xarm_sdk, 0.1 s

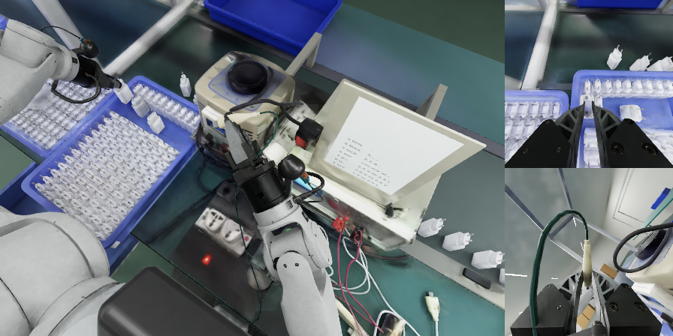R 326 166 380, 43 82 38, 60 5 -80, 14. L 383 635 139, 50 2 -86, 4 -100 0, 14. Camera 120 -14 763, 36 23 -91, 54 -84 0
right.set_servo_cartesian([326.2, 165.6, 380.3, -64.5, -28.2, -40.2])
right.set_gripper_position(141)
left.set_servo_cartesian([382.6, 635.4, 139.0, -179.9, -30.3, 2.0])
left.set_gripper_position(144)

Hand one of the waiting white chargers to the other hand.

right.set_servo_cartesian([326.2, 165.7, 380.3, -64.5, -28.2, -40.2])
right.set_gripper_position(0)
left.set_servo_cartesian([381.4, 634.4, 151.1, -180.0, -30.3, 2.0])
left.set_gripper_position(0)
